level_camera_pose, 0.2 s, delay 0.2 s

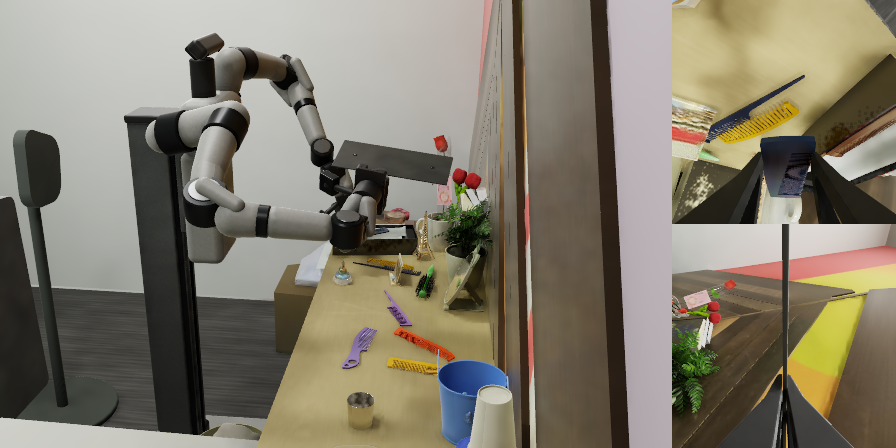R 97 445 1552, 32 -22 92, 5 -97 -25, 2. L 61 736 1957, 30 94 16, -47 0 88, 34. Camera 841, 0 34 94, 100 0 0
R524611638532478592505403475002 L515684739530594516453500588034

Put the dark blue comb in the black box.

R524611638532478592505403475000 L514685753533594510471500596029
